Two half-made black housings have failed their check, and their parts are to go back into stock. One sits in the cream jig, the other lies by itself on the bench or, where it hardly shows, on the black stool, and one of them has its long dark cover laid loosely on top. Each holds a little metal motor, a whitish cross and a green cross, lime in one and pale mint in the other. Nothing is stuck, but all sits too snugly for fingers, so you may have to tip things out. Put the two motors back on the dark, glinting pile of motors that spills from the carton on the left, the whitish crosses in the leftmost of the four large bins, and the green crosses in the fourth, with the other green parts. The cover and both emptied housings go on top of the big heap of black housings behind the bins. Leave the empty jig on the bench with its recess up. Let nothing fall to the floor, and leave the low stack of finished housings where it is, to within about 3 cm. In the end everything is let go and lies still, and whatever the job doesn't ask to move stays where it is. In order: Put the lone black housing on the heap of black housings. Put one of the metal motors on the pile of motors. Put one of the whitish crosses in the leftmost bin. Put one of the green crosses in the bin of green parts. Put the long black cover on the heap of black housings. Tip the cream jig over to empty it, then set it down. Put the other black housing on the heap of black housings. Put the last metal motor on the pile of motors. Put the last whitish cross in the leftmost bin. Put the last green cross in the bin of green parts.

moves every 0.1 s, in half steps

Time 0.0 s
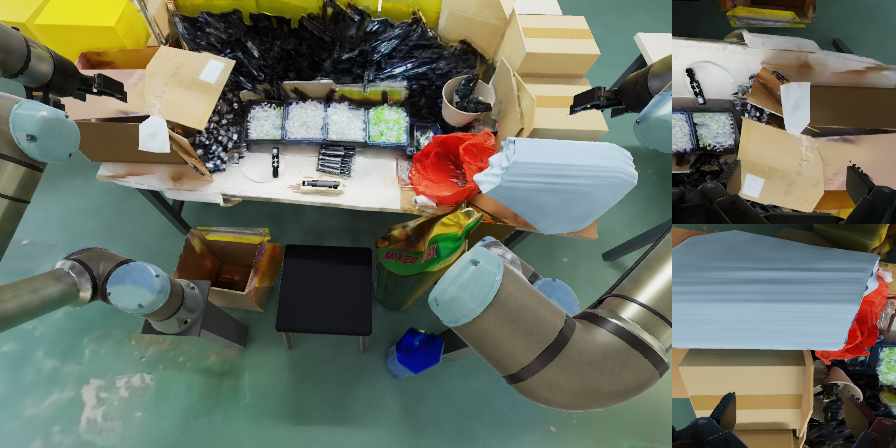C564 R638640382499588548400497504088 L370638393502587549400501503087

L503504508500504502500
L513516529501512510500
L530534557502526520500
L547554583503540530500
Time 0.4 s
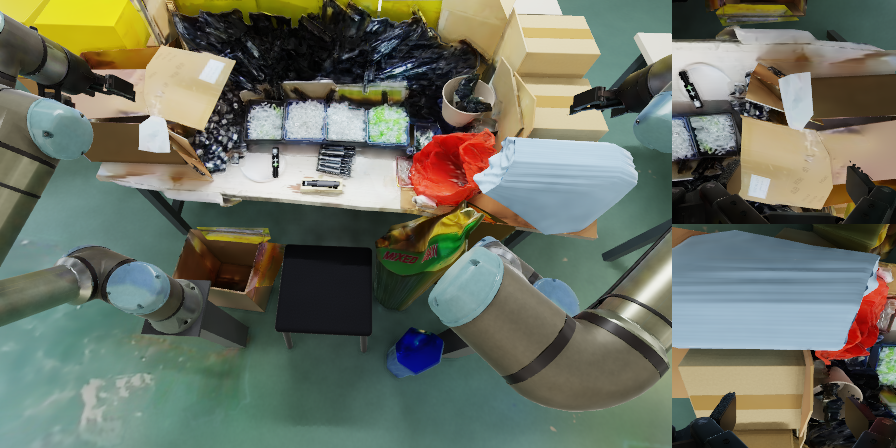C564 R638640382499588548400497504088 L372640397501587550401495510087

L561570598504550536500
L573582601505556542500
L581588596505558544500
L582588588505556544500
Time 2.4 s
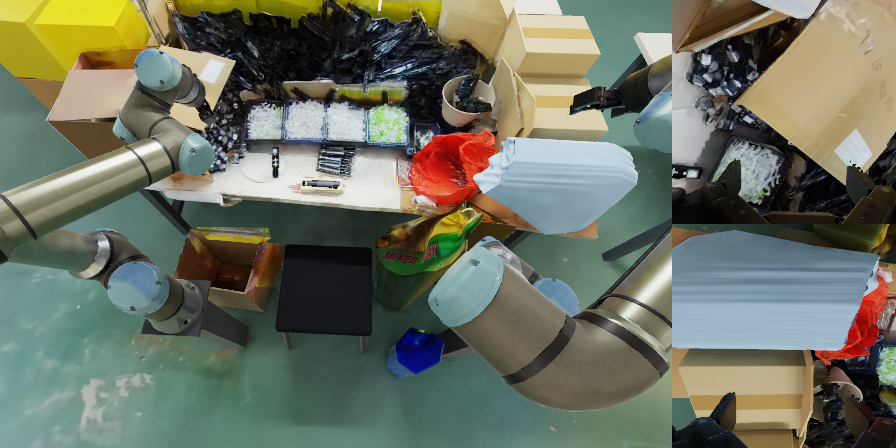C564 R638640382499588548400497504088 L405676431492580559459443571087

L565574521502542538500
L570582519503548542500
L572588514505552546500
L573594506505554550500
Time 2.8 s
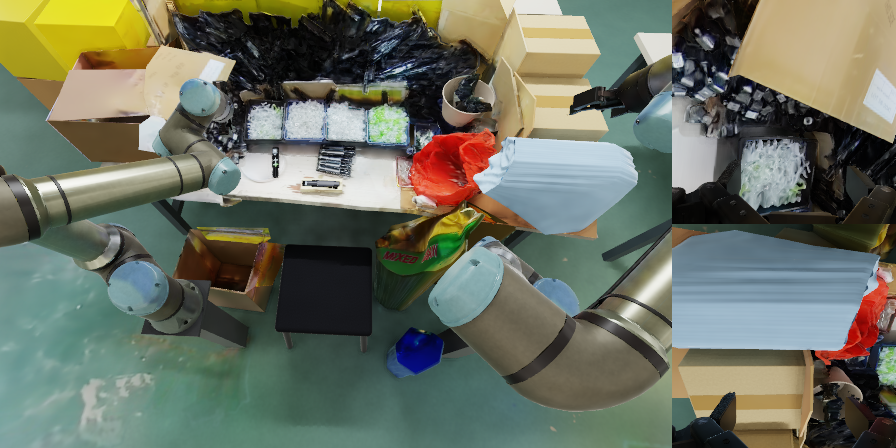C564 R638640382499588548400497504088 L419692435489575565502435576087

L574594498506556554500
L571594490506556556500
L567592483508558555500
L560588475508556557500
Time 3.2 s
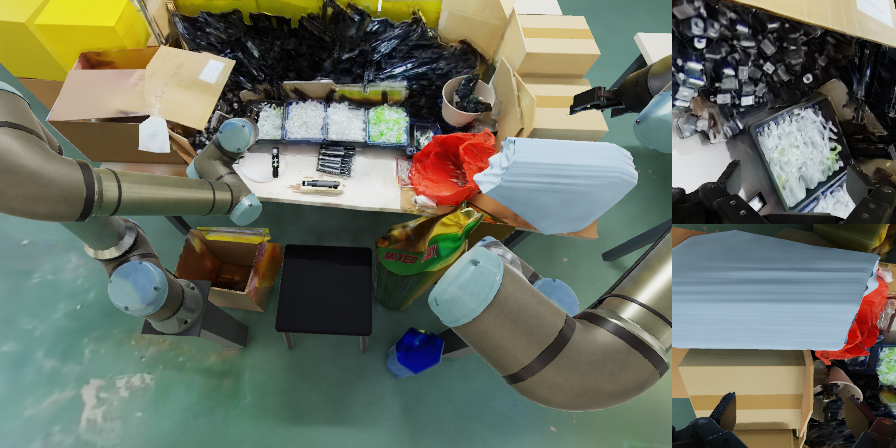C564 R638640382499588548400497504088 L432709433489568572550441564087

L555580470508554557500
L546572465508552557500
L538564462508550555500
L530556461510546553500
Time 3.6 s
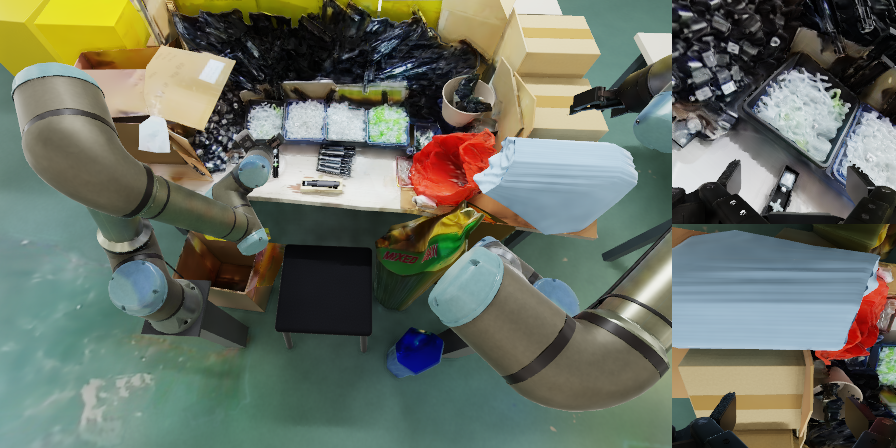C564 R638640382499588548400497504088 L440722426491560579584463538087

L526548463509542549500
L520540466509536545500
L515532468509532541500
L509522471508526535500
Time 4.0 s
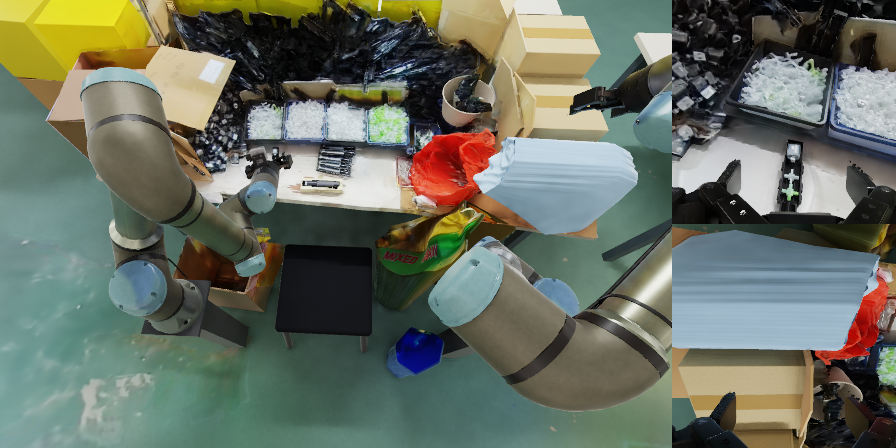C564 R638640382499588548400497504088 L444729420493553584598487516087

L506516477507522529500
L504510483504516522500
L503508490503510514500
L502504496501504506500
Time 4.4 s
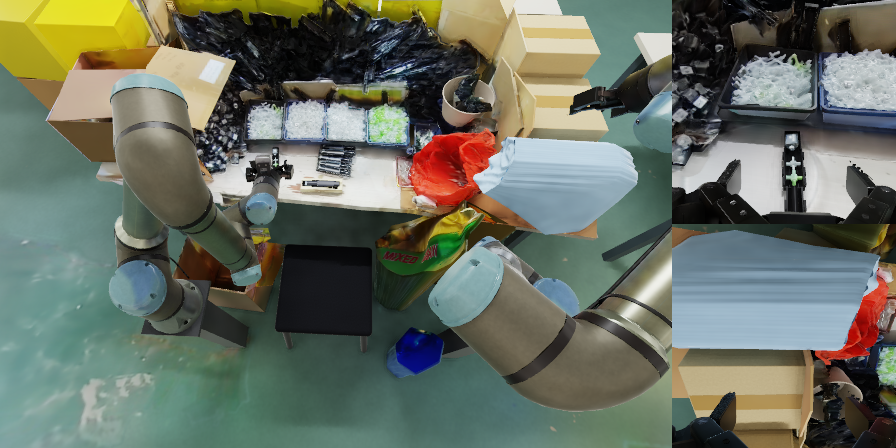C564 R638640382499588548400497504088 L444731417495550586600500506087

hold
hold
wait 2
L504514504
L509544507
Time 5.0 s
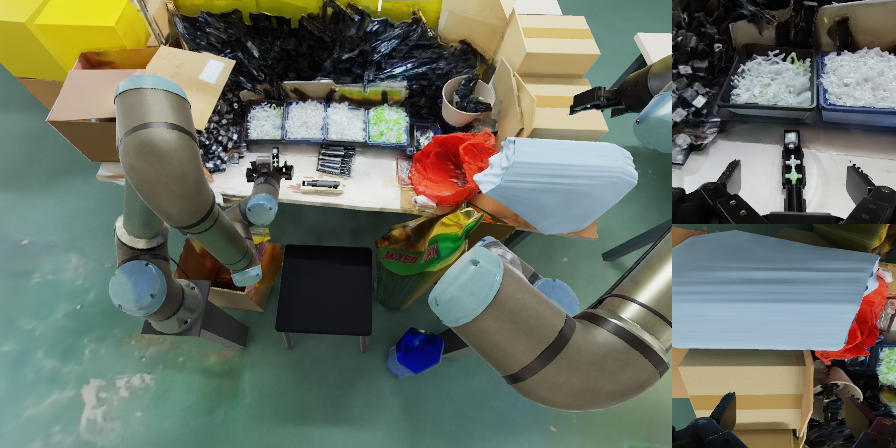C564 R638640382499588548400497504088 L445733418495550586600500506087

L509558507
L505540506
L500512502
hold
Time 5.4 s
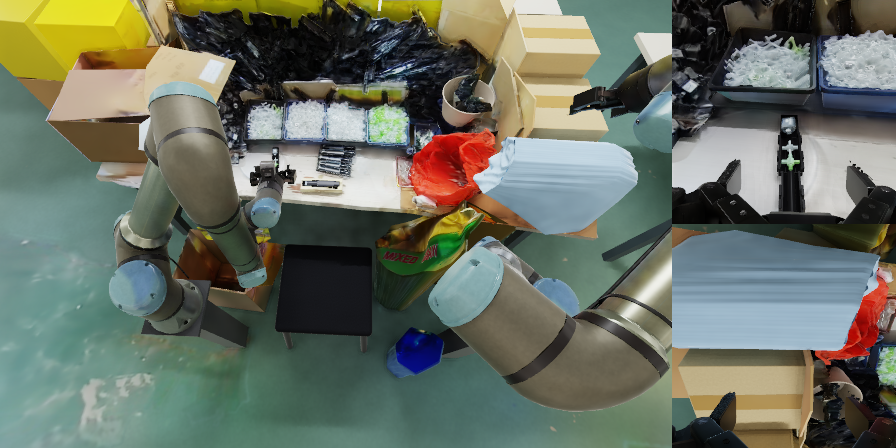C564 R638640382499588548400497504088 L446739418494550586600500506087

hold
hold
L500500500500502500460
L500502500500502500460
L500502500500500500460
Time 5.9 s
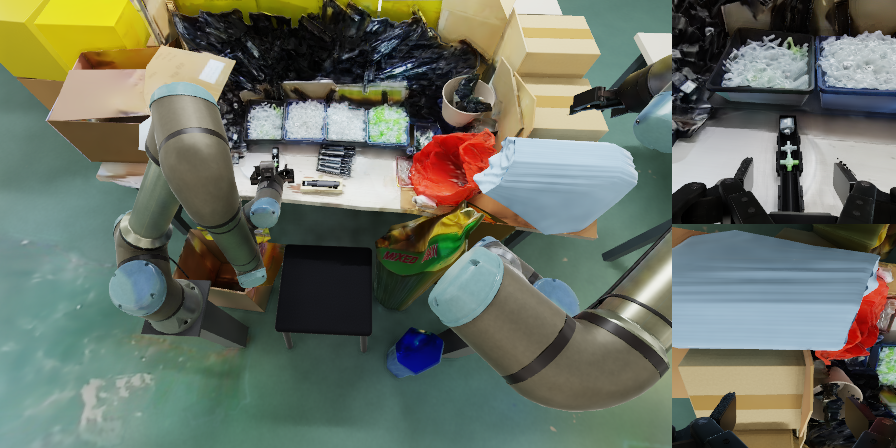C564 R638640382499588548400497504088 L446739418495550586600500506062

L500502498500500500467
L500502500500500500482
L502502500500502500490
L500504500
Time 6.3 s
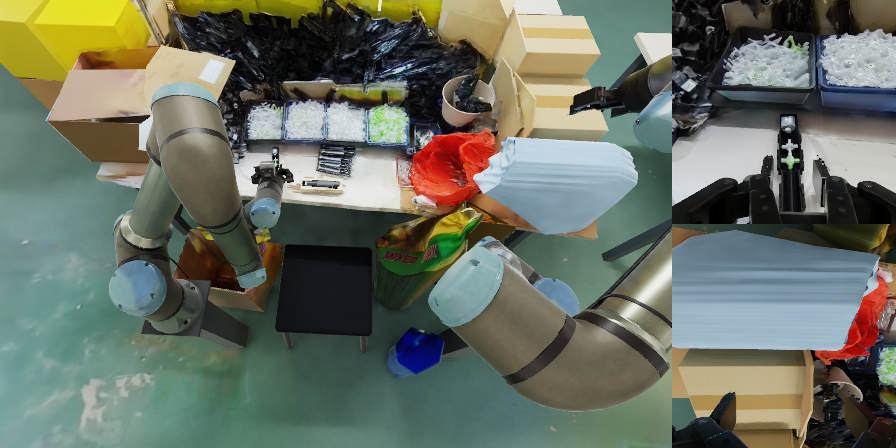C564 R638640382499588548400497504088 L446739418495550586600500505036

L500504500
L500506500
L500506500
L500506500
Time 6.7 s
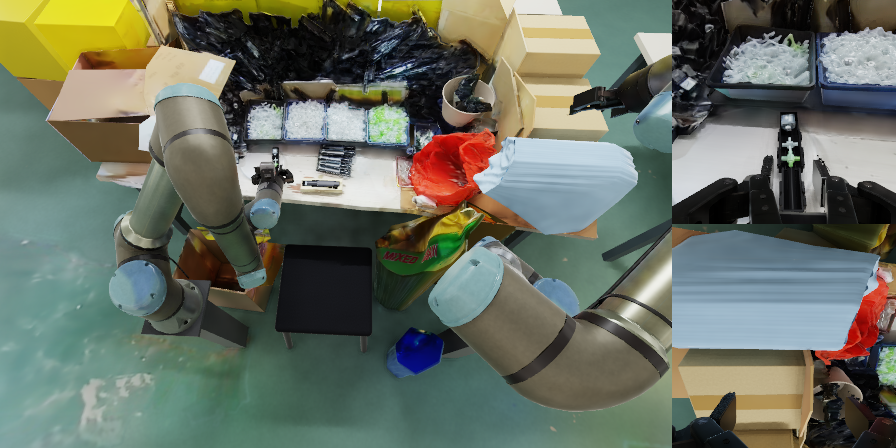C564 R638640382499588548400497504088 L446740418495550586600500505036

L500506500
L500506500
L502504500
L502504500
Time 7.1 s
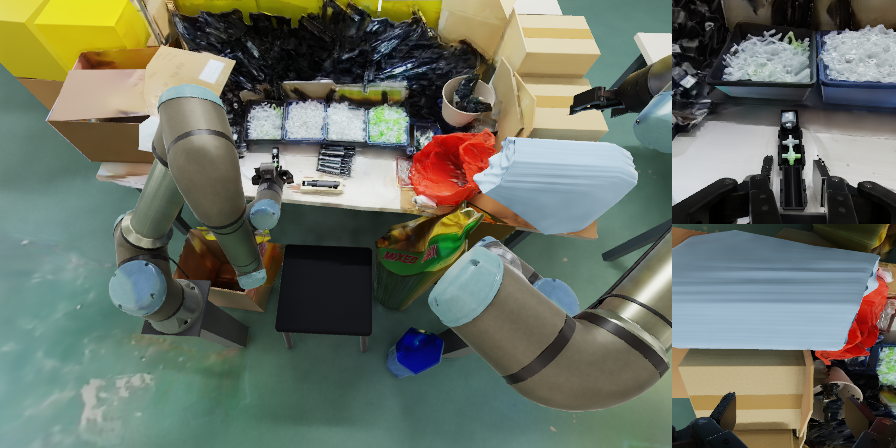C564 R638640382499588548400497504088 L445741418495550586600500505036

L502504500
L502506500
L502506500
L502506500
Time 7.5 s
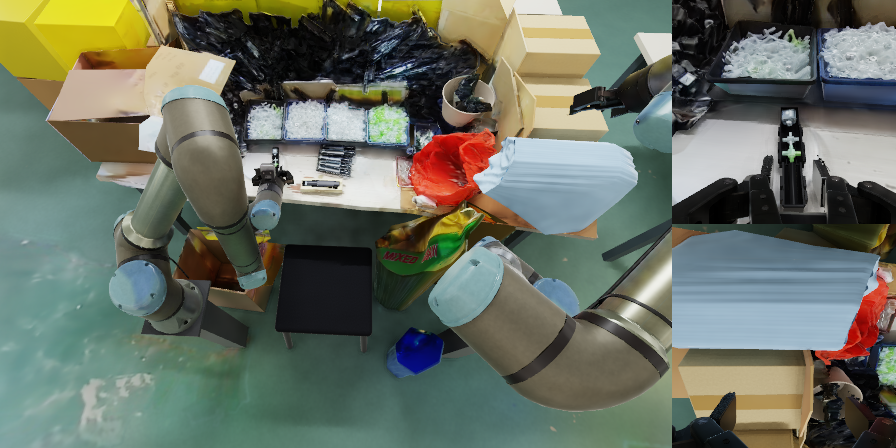C564 R638640382499588548400497504088 L445742418495550586600500505036

L502504500
L502504500
L500500500
hold
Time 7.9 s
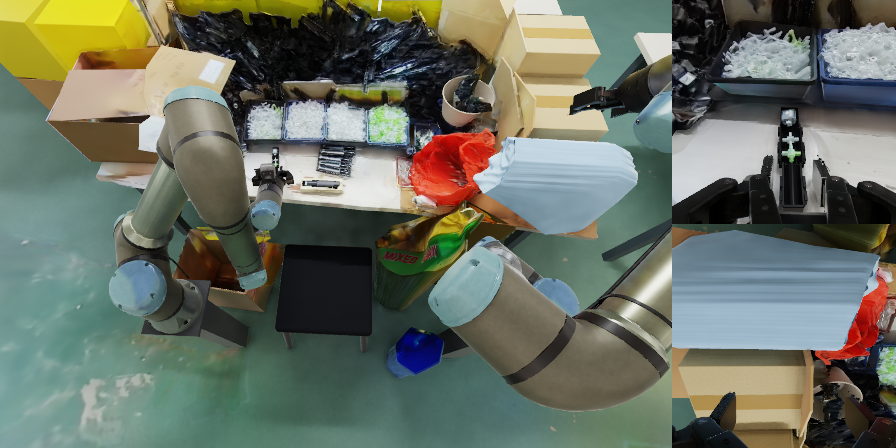C564 R638640382499588548400497504088 L446742418495550587600500505036

L500498500
hold
hold
hold
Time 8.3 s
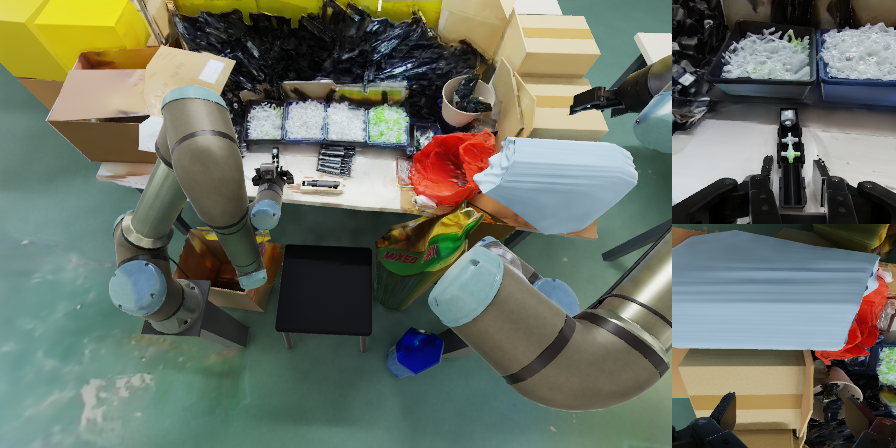C564 R638640382499588548400497504088 L446742418495550586600500505036

hold
L499498494
L499496488
L501496490500500500464
L502498496500500500464
L502500500502500500465
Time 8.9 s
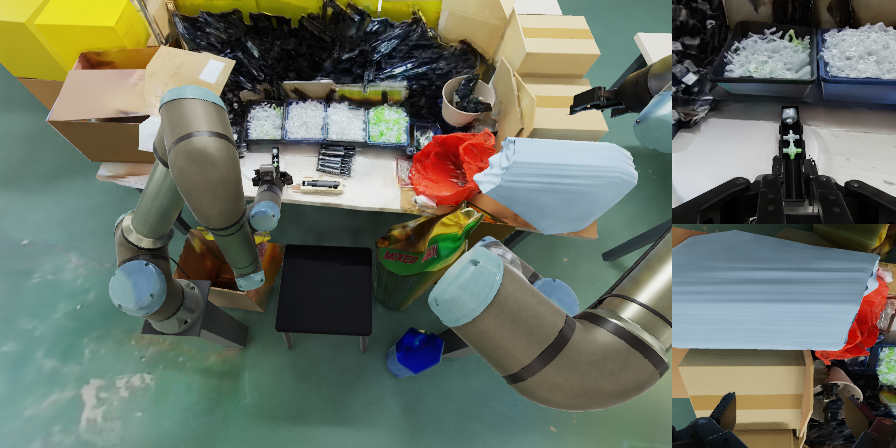C564 R638640382499588548400497504088 L445741417495550586600500505021

L502500500502500500479
L502500500500500500479
L500500500500500500479
L500464500
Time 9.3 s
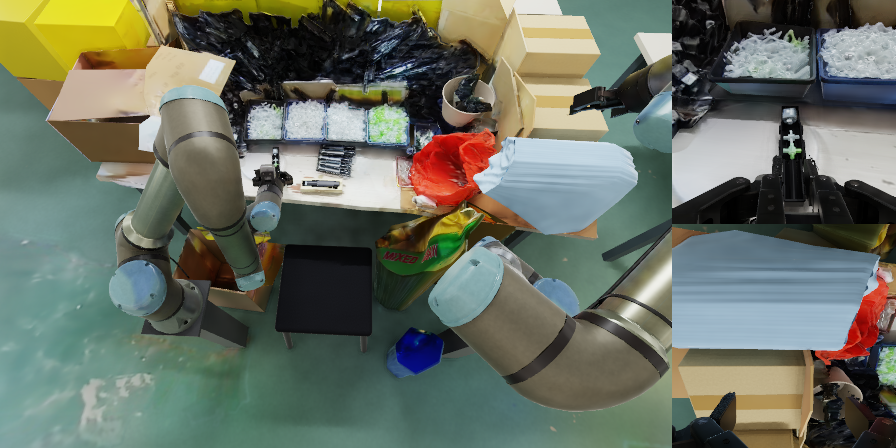C564 R638640382499588548400497504088 L445741417495550586600500505021

L500430500
L500438500
L500474500
hold
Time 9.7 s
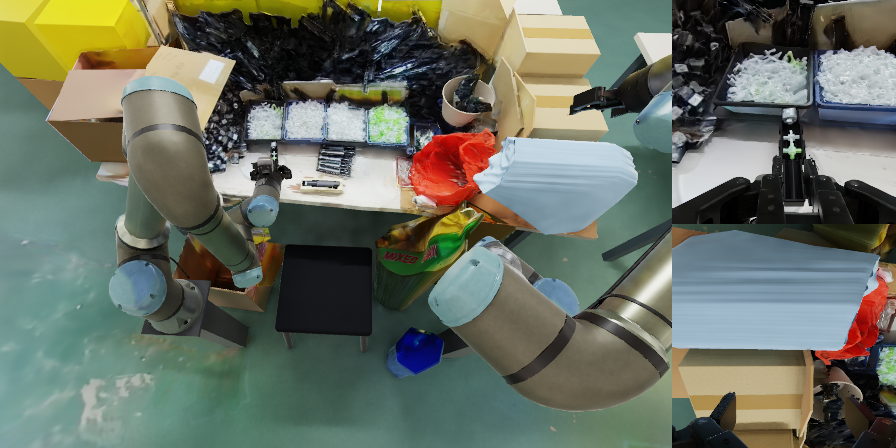C564 R638640382499588548400497504088 L446732417495550587600500505021

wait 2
L503482494494502485490
L507466489489502469490
L508452485485502457490
L508452485486502459490
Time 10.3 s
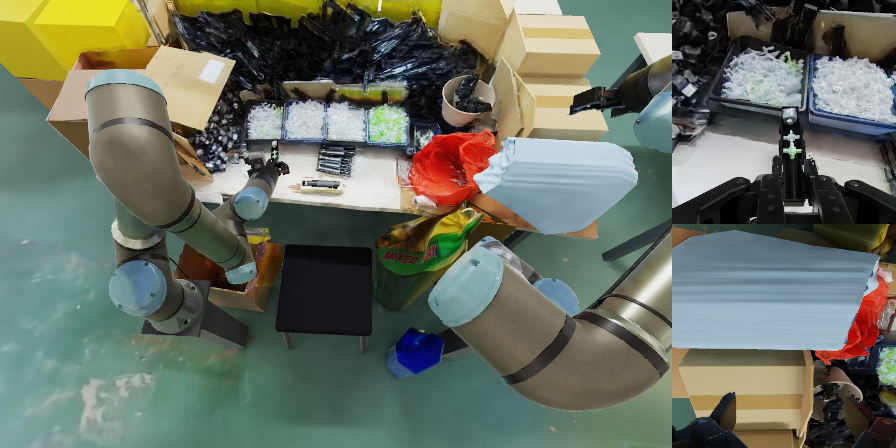C564 R638640382499588548400497504088 L447726415506555583598482505021

L508470485486502459490
L508488485486500459490
L508510485486498459490
L506514485486498461490
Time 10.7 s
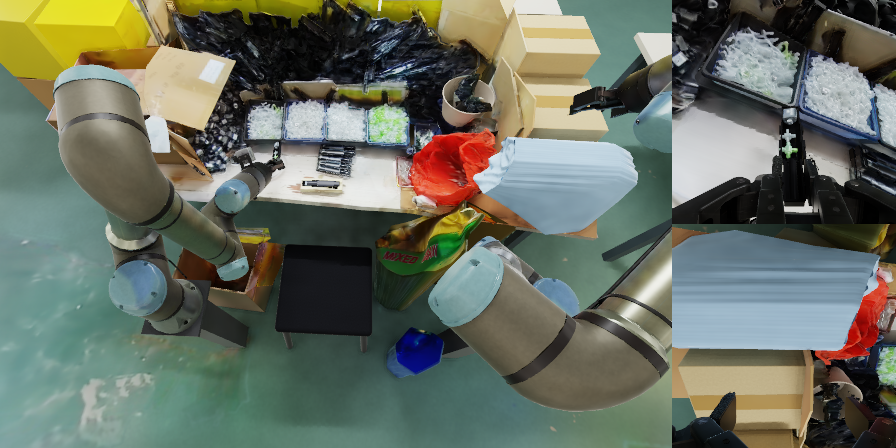C564 R638640382499588548400497504088 L449724412521559578590458507021

L505512489489500475490
L503510490489498477490
L505510489489498477490
L503512490489496475490
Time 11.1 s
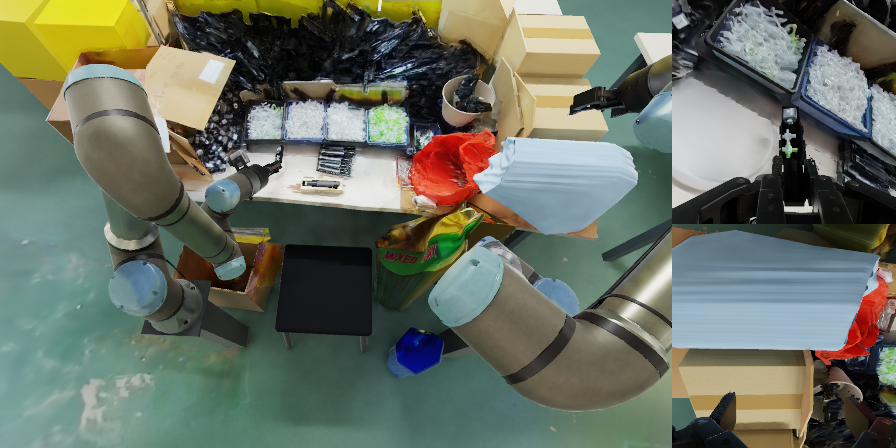C564 R638640382499588548400497504088 L450726410530560574582444512021

L505512491489498477490
L503510492492496479490
L503510492492496479490
L503508492492496483490
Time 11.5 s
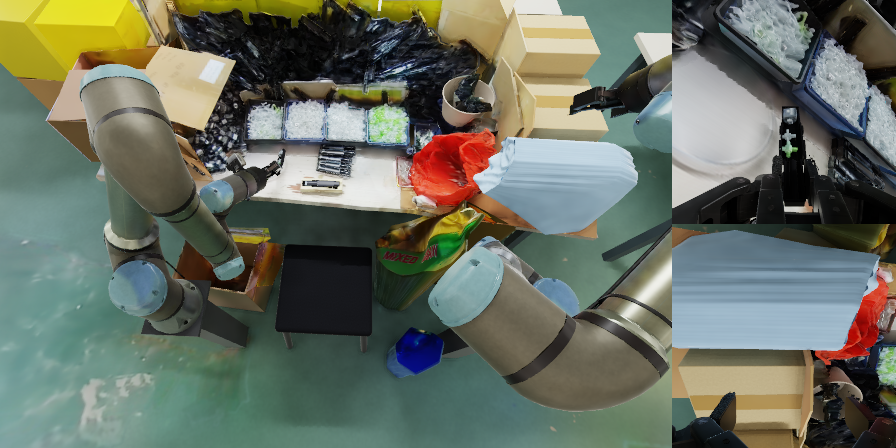C564 R638640382499588548400497504088 L451728409537559572574434517021

L503510494492496483490
L502508496494496483490
L500510496494496483490
L500508496494496485490
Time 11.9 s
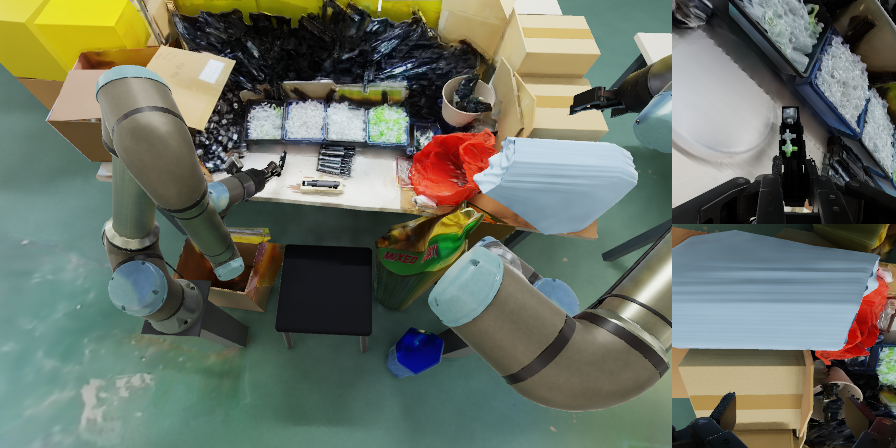C564 R638640382499588548400497504088 L451729408541558570566427521021

L502508496495496487490
L500504498497492476490
L498502498498490466490
L498504498498486460490
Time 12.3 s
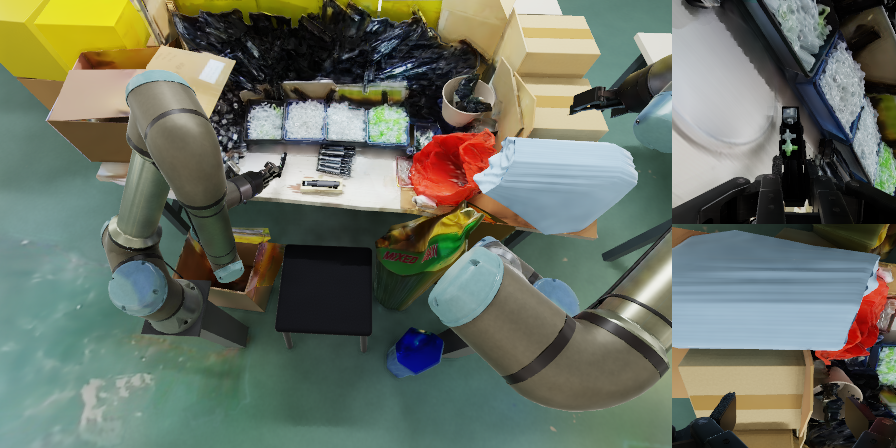C564 R638640382499588548400497504088 L451730408547552572551418525021

L498504498498486460490
L500504500498486460490
L500504500498486460490
L500504500498486460490
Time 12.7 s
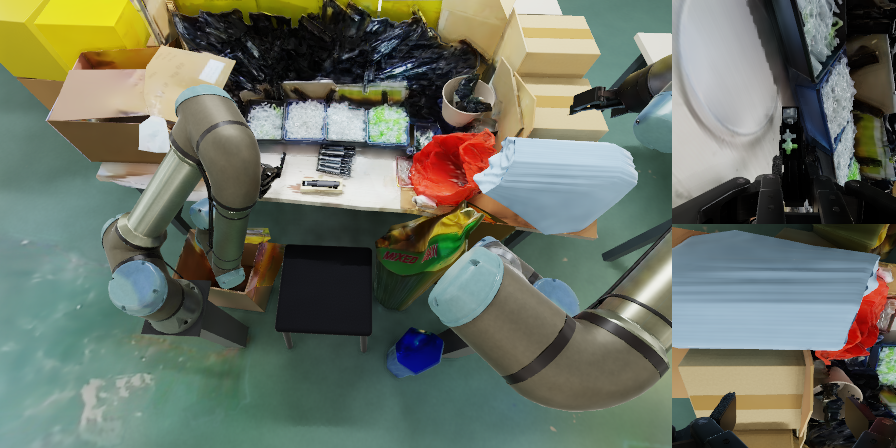C564 R638640382499588548400497504088 L451730408552540576526408530021

L500504498498486460490
L500502498497486458490
L502502498497486458490
L502502500497486458490
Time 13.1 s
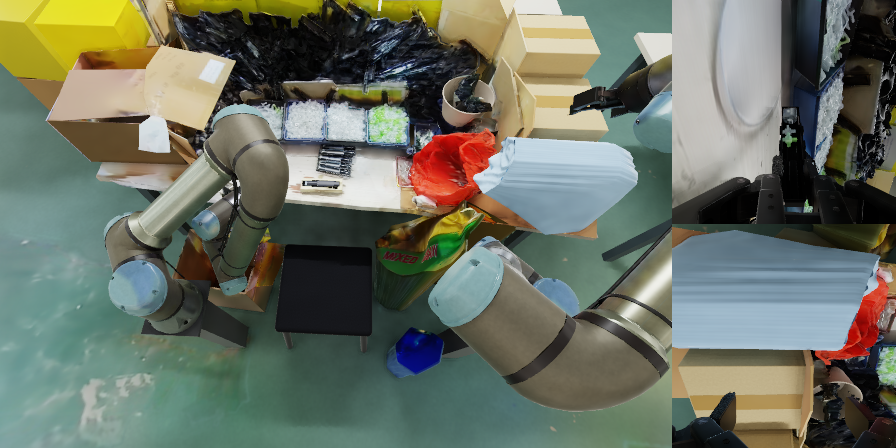C564 R638640382499588548400497504088 L451730408554527580499405533021

L502502500498486460490
L500502500498486460490
L500500498498486460490
L502500500498486460490
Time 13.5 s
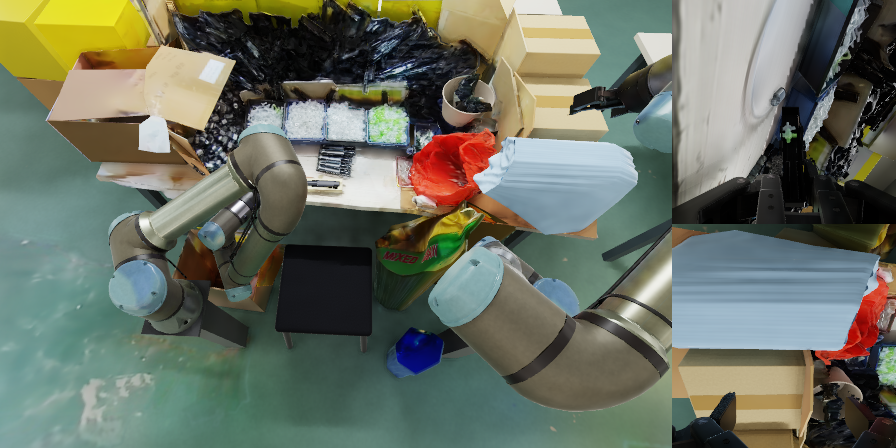C564 R638640382499588548400497504088 L451730408552514584472410532021

L502498500497486458490
L502498500499486458490
L502496498499486458490
L502498498499492474490
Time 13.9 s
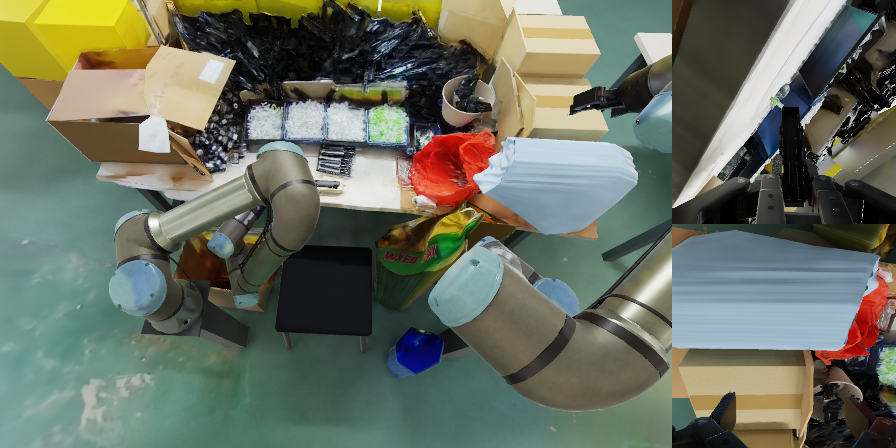C564 R638640382499588548400497504088 L451730407546502589447421529021

L500500500499498490490
hold
hold
hold
